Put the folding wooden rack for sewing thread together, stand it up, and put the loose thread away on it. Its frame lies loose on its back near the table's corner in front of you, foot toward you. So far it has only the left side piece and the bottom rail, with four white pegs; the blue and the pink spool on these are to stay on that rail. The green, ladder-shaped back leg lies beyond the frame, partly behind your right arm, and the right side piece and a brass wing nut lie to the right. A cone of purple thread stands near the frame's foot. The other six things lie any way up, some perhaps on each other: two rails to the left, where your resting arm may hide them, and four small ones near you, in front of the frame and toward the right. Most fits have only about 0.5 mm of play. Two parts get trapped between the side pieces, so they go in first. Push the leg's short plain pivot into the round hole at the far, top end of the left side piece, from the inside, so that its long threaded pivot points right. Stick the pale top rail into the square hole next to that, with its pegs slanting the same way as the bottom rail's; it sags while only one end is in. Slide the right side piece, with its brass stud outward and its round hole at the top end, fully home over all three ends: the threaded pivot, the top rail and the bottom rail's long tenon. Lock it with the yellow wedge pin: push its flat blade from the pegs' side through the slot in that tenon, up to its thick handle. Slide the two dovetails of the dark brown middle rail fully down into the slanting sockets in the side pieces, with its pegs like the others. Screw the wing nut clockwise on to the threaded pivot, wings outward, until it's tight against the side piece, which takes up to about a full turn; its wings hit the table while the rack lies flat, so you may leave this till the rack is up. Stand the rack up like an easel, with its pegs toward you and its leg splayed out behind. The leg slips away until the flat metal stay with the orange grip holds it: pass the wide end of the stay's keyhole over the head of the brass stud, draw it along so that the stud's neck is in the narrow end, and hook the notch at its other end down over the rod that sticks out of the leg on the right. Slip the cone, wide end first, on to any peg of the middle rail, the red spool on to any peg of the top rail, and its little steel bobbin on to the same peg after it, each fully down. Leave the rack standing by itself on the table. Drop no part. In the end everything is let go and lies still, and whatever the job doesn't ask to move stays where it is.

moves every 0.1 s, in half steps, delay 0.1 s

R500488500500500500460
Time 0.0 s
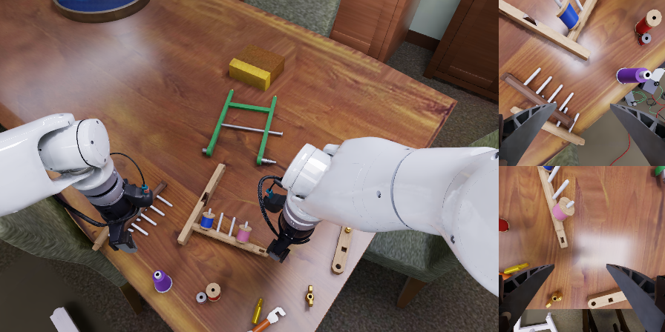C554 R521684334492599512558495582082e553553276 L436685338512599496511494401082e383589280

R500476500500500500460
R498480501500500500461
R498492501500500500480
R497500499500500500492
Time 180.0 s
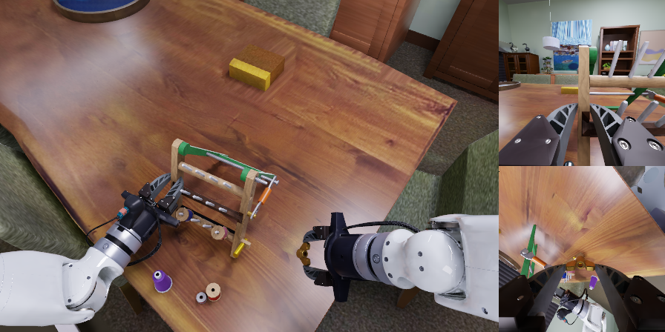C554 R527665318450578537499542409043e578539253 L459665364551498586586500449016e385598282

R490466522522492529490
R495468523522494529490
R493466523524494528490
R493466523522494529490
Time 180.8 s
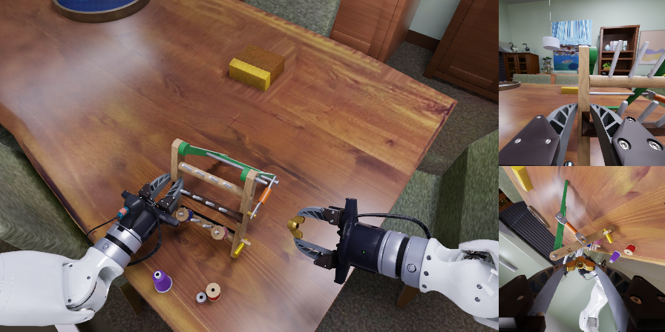C554 R522650326420537548488568428043e597557250 L459665364551498586586500449016e385598282

R490464526524492528490
R492464526524492528490
R492464526524492528490e526584502
R492464526524492528490e520588504
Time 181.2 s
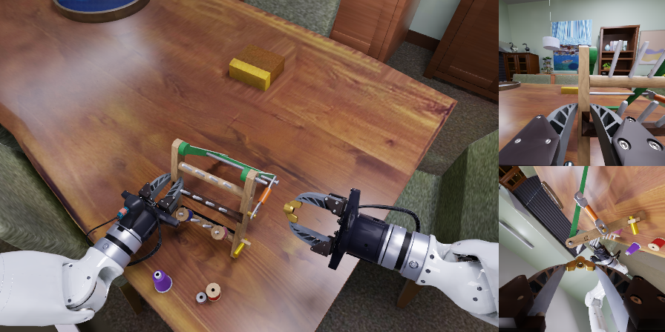C554 R520643330412512546478576439043e603571252 L459665364551498586586500449016e385598282

R496476520514498518490
R499492511504502507490
R499496503
R501496502
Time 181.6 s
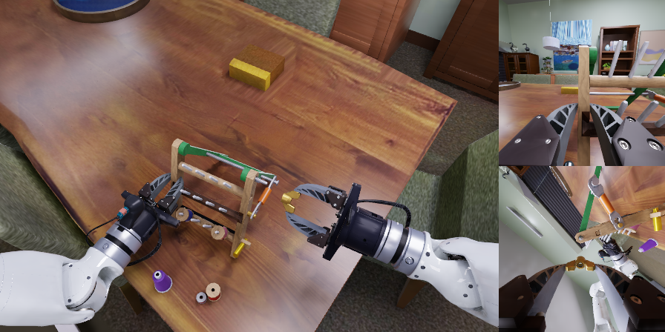C554 R519640333411500545472578445043e605580252 L459665364551498586586500449016e385598282

R501496502
R499494503
R499496503
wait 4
R496502501500498500490e499504503
R485506507e501518504
R475514514500496500490e503540503
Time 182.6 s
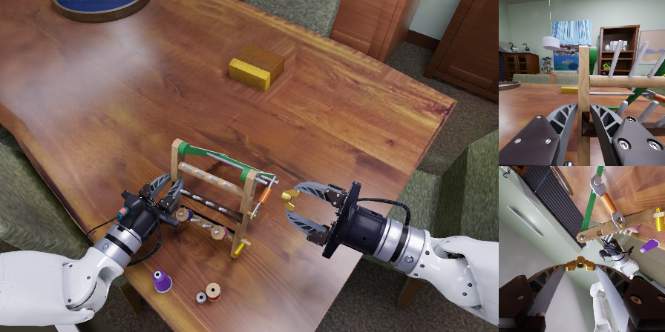C554 R519639333411499545472579445043e605581252 L459665364551498586586500449016e385598282

R472516524e504558501
R479516532e503566497
R490516535e502568493
R501516535e501564491
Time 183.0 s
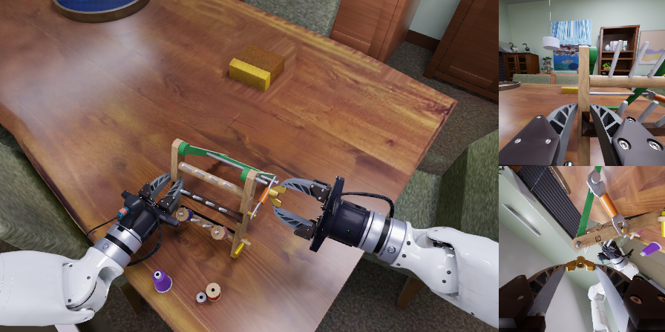C554 R513643338410500543474579444043e606592252 L459665364551498586586500449016e385598282

R508514531498506501490e501552489
R509510520e501530491
R506504506e501514496
hold
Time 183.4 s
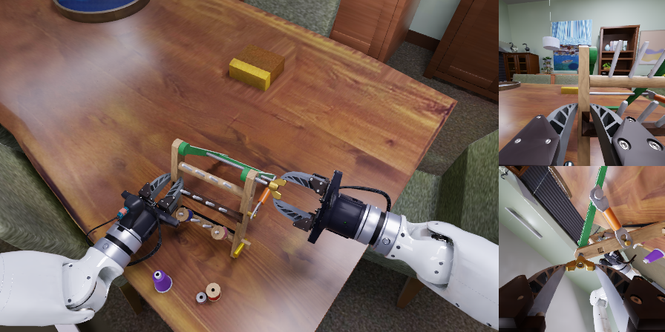C554 R514645343411500545472578445043e606600251 L459665364551498586586500449016e385598282

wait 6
R497500499
R497498499501498504490
R497498497
hold
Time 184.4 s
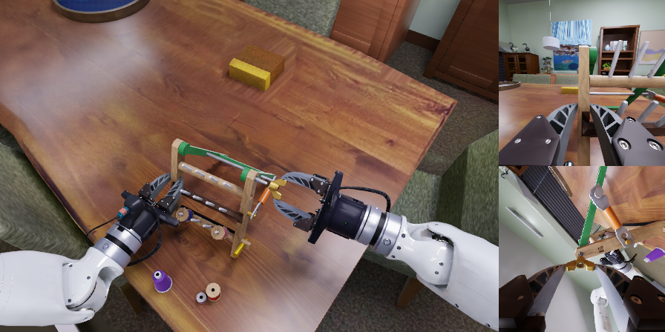C554 R514645343410499545471578445043e606601251 L459665364551498586586500449016e385598282

R496498501
R495498504
R493500504
R495498504
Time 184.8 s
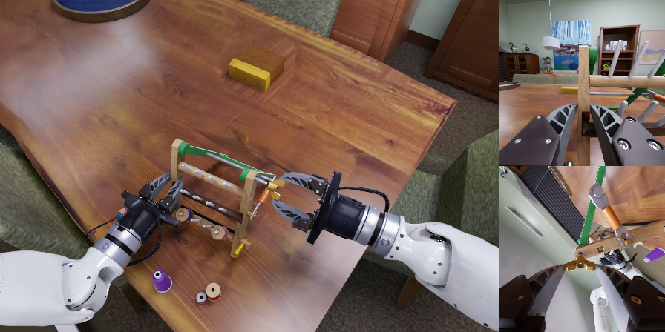C554 R513645343410499544471578445043e605602251 L459665364551498586586500449016e385598282

R495498504
R495498504
R493498504e499512498
R495498504e499514498
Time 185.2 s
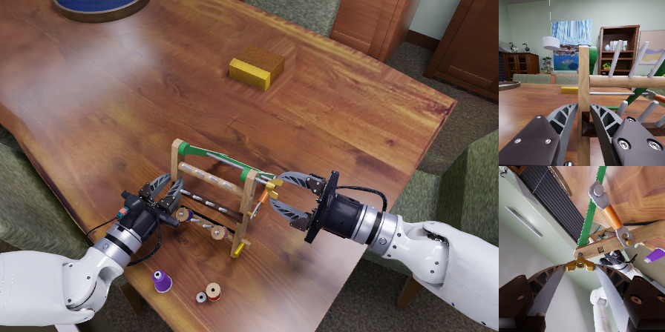C554 R512645344410499544472578445043e605602251 L459665364551498586586500449016e385598282

R497498503
R497500503
R495500504
R493498504
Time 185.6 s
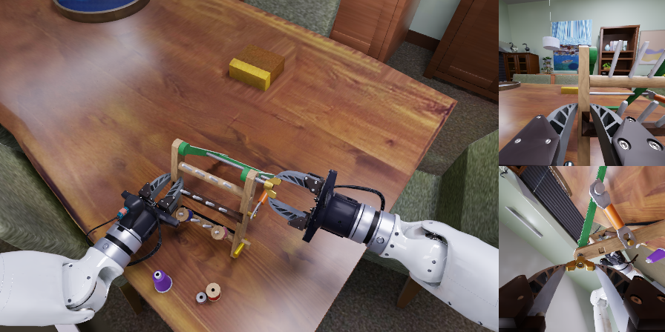C554 R511645344410498544471578445043e605603251 L459665364551498586586500449016e385598282

R495498504
R495498504
R495498504
R493498504
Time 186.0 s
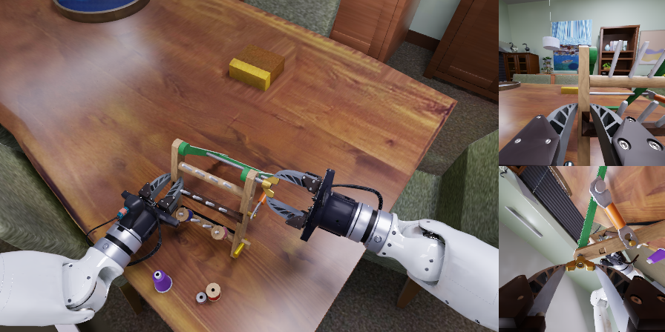C554 R510645344410498544471578445043e605603252 L459665364551498586586500449016e385598282

R495498504
R495498504
R495500504
R493498504
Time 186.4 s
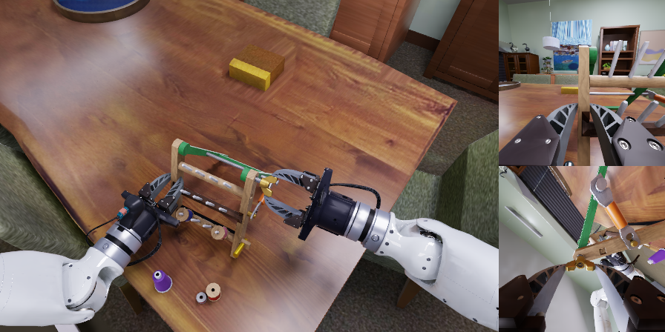C554 R509645345410499544471578445043e604604252 L459665364551498586586500449016e385598282

R493498504
R493498504
R495498504
R495498504e497510499
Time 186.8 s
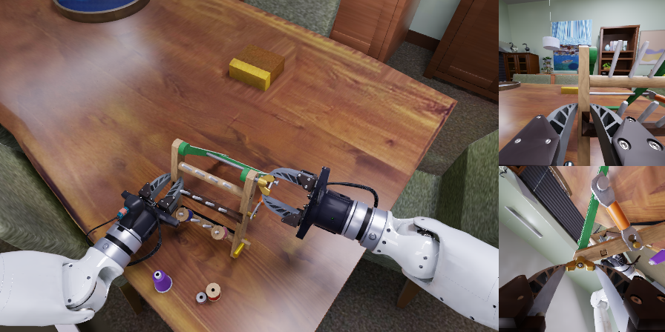C554 R508645346410499544471578445043e604604253 L459665364551498586586500449016e385598282

R494500502e497512499
R495498504
R495498504
R492498502
